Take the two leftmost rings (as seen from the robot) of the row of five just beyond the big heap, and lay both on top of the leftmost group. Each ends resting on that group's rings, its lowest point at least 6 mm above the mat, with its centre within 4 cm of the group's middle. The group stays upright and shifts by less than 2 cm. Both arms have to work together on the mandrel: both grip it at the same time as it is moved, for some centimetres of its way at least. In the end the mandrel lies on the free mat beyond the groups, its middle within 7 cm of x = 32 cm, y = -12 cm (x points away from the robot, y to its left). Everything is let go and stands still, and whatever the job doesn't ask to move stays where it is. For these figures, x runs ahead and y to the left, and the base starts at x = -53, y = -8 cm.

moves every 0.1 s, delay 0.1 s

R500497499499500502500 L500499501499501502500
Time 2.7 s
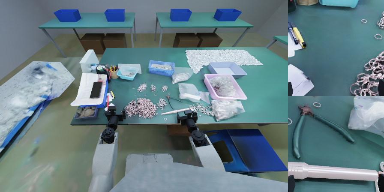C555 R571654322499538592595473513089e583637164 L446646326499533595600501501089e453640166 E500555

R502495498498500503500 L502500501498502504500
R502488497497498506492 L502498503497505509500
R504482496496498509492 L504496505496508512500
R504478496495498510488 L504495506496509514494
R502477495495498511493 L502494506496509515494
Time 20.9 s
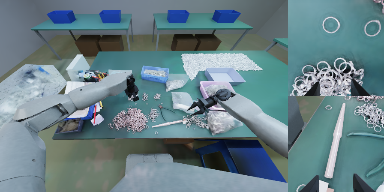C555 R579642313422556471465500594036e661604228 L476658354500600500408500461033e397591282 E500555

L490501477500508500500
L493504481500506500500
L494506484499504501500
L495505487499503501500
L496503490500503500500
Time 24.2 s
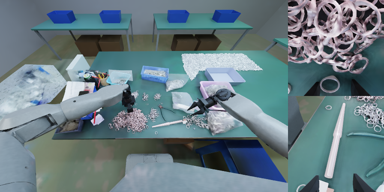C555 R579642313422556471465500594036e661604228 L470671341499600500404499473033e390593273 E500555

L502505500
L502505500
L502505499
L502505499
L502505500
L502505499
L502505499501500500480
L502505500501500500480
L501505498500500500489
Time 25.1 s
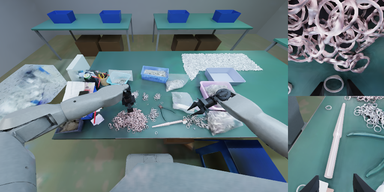C555 R579642313422556471465500594036e661604228 L471671341499600501404500474019e390593273 E500555

L501505498500500500494
L500505498500500500494
L500505498500500500494
L501505498499500500504
L501505498
L500505498
L501505498
L500505498
L500505498
L501505498
L501505498
L501497499
L501489501
L503477508500501500500
L505468516501503500500
L509470529502509499500
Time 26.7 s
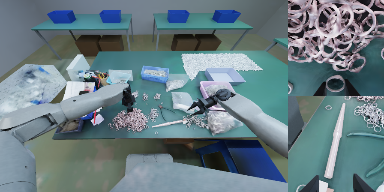C555 R579642313422556471465500594036e661604228 L471666342498600498403498475019e391592275 E500555

L513477538502513499500
L510488527501508499500
L511492526501509499500
L512493528501512499500
L508494528501509500500
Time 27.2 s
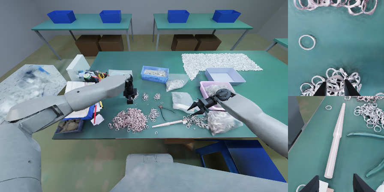C555 R579642313422556471465500594036e661604228 L474661354500600499400500492019e396589282 E500555

L511494524501507500500
L510497520501506500500
L508499518500505500500
L506499514500504499500
L506498513501503499500
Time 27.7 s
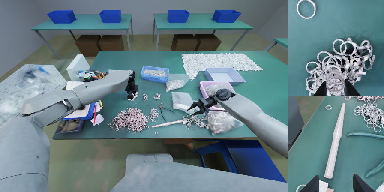C555 R579642313422556471465500594036e661604228 L477661364499600499400499504019e402589288 E500555

L504497510e504487510
L504497508e504485510
L503494512
L505494514501501500500
L505497510
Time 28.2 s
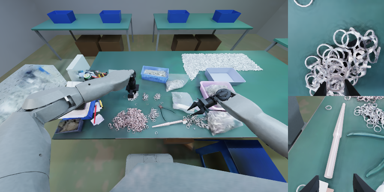C555 R579642313422556471465500594036e661604228 L478663368499600499400499506019e405586291 E500555

L506498507e504492507
L504497504e501491505
L502494505
L502493505
L502495504
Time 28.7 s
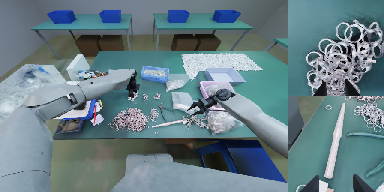C555 R579642313422556471465500594036e661604228 L478663369499600499400499508019e406585293 E500555

L502495503
L502495503
L502496502
L502497501
hold
hold
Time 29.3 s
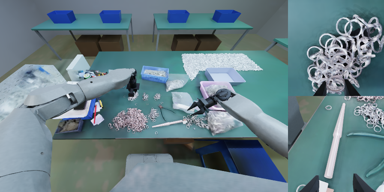C555 R579642313422556471465500594036e661604228 L479662370499600499400499507019e406584293 E500555

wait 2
L500503500
L500506499
L500506498
L500507499
L499509498
L499509498
L499509498
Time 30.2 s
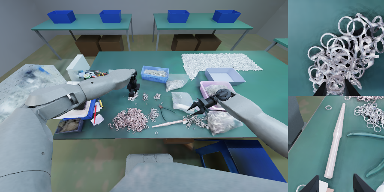C555 R579642313422556471465500594036e661604228 L479664370499600500400499507019e407585293 E500555

L500509498
L500509498
L500509498
L499508498
L500500500
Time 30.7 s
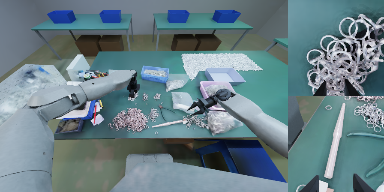C555 R579642313422556471465500594036e661604228 L479665370500600500400500507019e407586293 E500555

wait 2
L500502499
L500503499500500500514
L500502499500500500514
L499501500500500500510
L498501500
